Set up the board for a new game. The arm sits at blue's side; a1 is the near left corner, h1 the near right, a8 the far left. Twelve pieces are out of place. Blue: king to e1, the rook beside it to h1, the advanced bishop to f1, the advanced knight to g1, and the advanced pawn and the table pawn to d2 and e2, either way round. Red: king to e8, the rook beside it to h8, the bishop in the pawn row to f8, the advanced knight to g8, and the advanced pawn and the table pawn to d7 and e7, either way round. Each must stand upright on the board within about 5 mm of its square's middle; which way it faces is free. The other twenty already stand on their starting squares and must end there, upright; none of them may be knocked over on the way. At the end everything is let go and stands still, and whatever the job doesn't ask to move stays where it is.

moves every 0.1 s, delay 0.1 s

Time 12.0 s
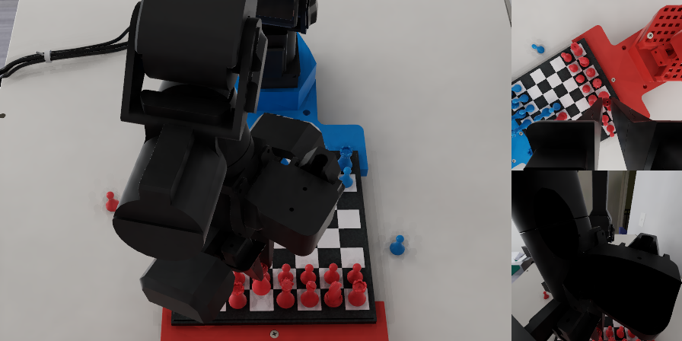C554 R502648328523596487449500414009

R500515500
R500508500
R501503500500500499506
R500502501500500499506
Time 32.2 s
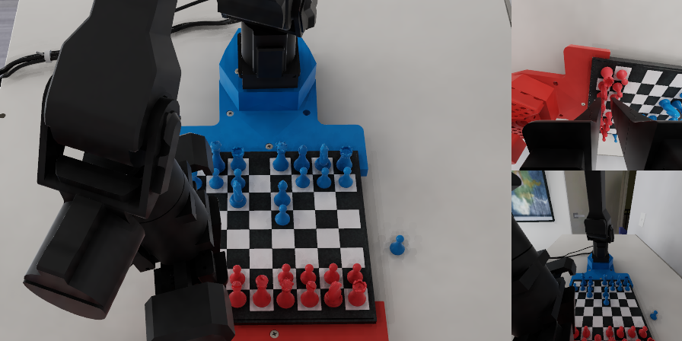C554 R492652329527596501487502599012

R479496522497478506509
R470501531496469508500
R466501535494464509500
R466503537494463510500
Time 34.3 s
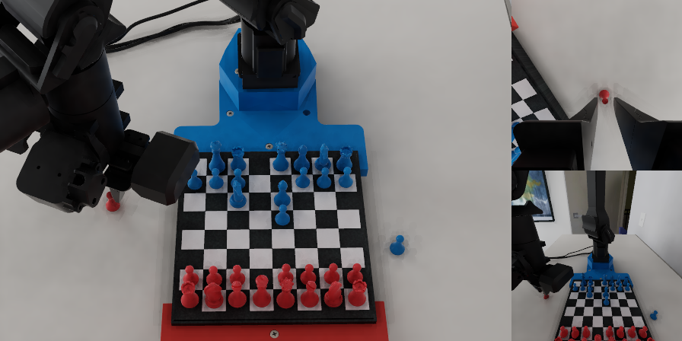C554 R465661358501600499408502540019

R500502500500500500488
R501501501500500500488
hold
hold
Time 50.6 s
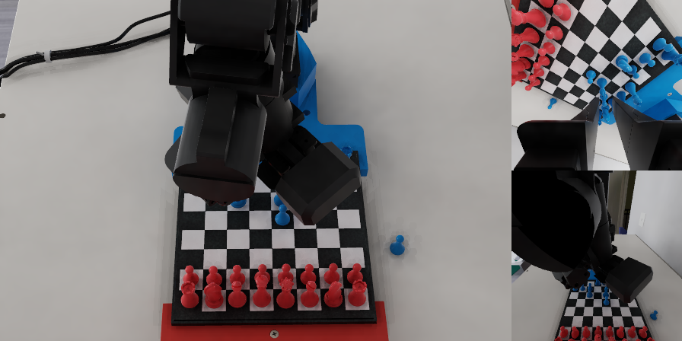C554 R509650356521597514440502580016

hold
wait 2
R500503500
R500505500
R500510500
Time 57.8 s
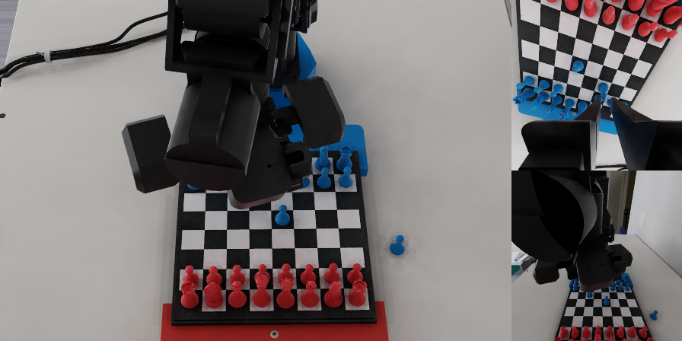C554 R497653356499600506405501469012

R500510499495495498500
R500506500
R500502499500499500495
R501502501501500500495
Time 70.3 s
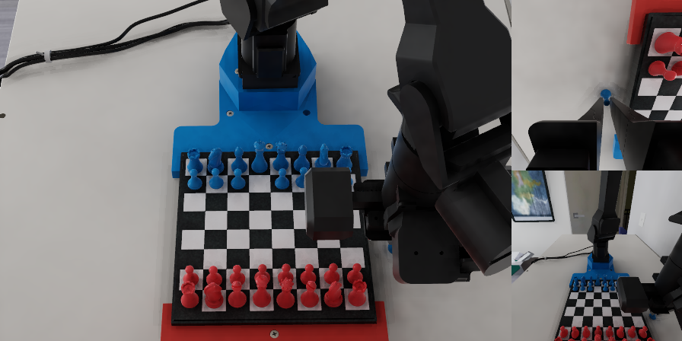C554 R536662345501599513400501501007

hold
R499496500
R500491500
R500487499
R500485501
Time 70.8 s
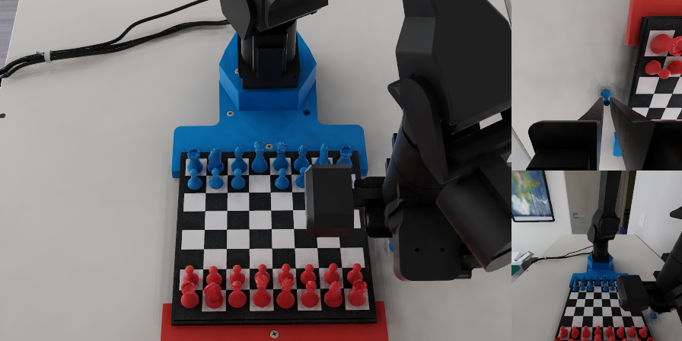C554 R536660344502599513400502501007

R500490500
R500497500
hold
hold
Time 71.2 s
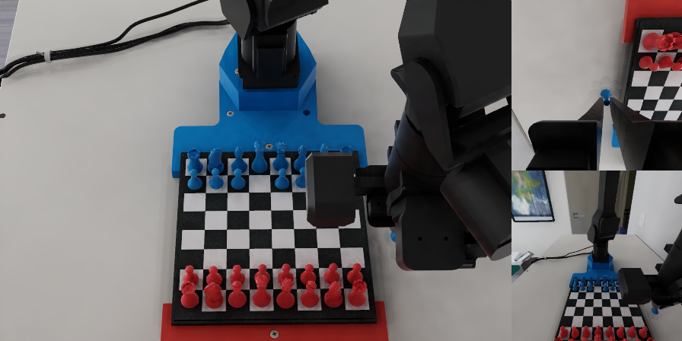C554 R536657345501599513400501501007

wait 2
R491497500
R483494500
R464495501
R449497503
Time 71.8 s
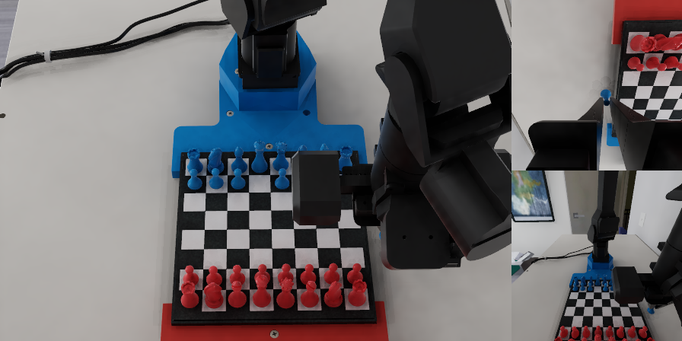C554 R531655345502599513400502502007

R438500512500500502500
R436500519
R451502532
R467502538
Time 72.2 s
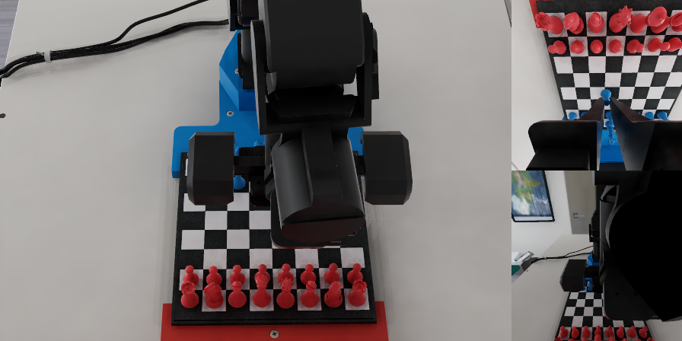C554 R509655351502599512400501501007

R486505529
R494507517
R500506506
R500504501
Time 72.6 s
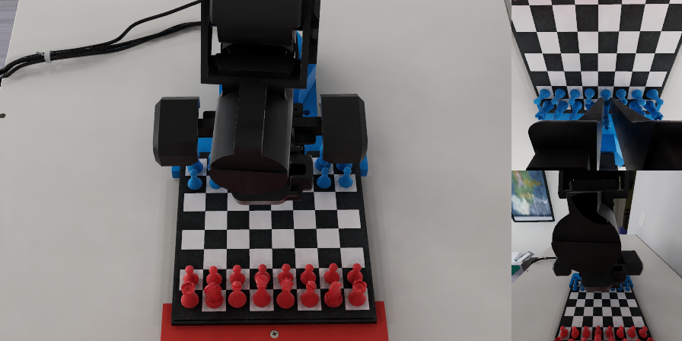C554 R503657361502599513400502501007

R500502500500500501506
R500501501500500501506
hold
hold
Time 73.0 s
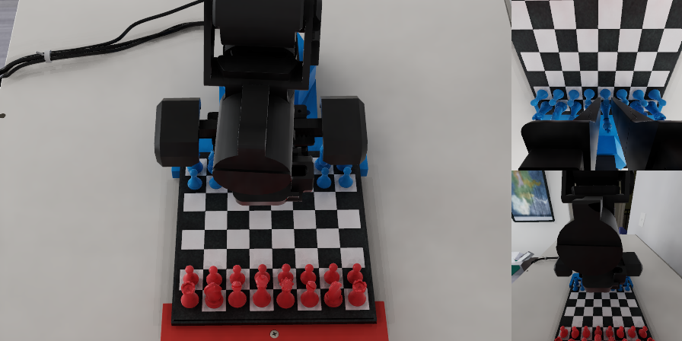C554 R503657361501599513400501501013

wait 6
R499493500
R500486500
R500475500499500500500
R500468501498500500500
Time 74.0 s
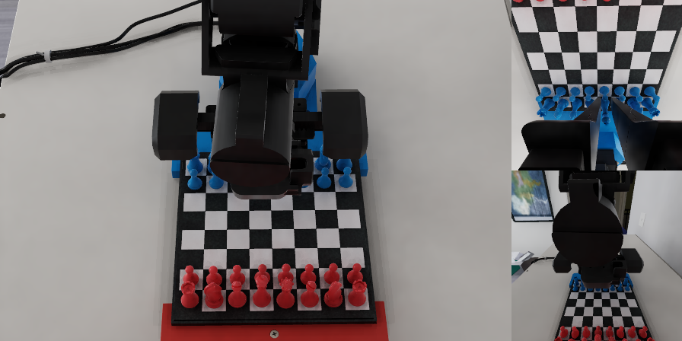C554 R503653361501599512400501501012

R501466498494500500528
R501467498493500500528
R502474495492500500516
R503481495493500500500
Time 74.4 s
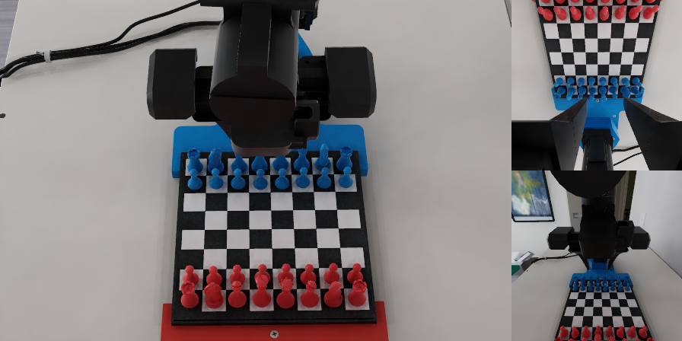C554 R503641361501600505400501501042

R503490496496500499500
R501496498
hold
hold
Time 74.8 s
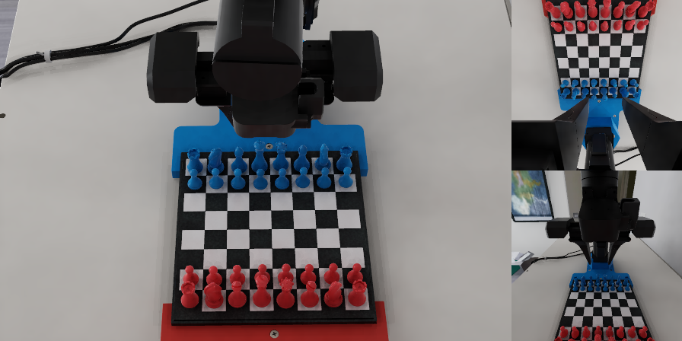C554 R504637359501600500400501502040

hold
hold
hold
hold
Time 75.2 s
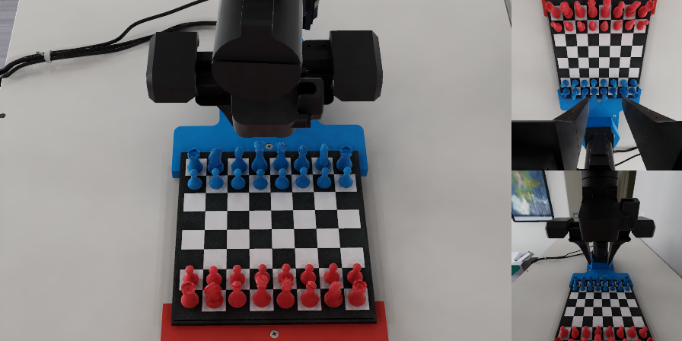C554 R504637359501600500400501502040

hold
hold
hold
hold
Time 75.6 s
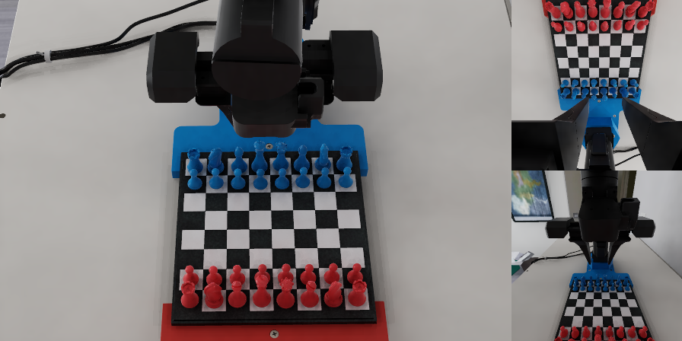C554 R504637359501600500400501501040

hold
hold
hold
hold
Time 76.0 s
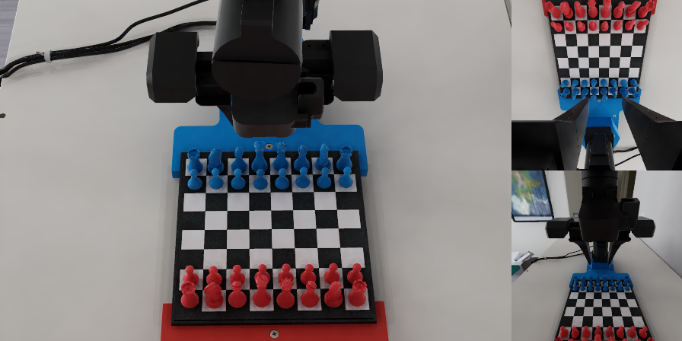C554 R504637359501600500400501501040

done
